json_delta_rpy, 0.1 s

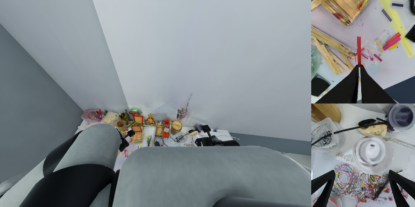R 304 -277 145, 44 8 -89, 17 -98 0, 89. L 288 295 89, 3 -1 -100, -69 -73 -1, 3. Base. Camera 65 59 789, 69 0 -72, 0 -100 0

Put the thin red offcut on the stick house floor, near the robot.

{"left": {"position": {"x": 11.3, "y": -1.5, "z": 0.9}, "rotation": {"roll": 1.2, "pitch": -0.4, "yaw": -5.7}, "grip": 0.01}}
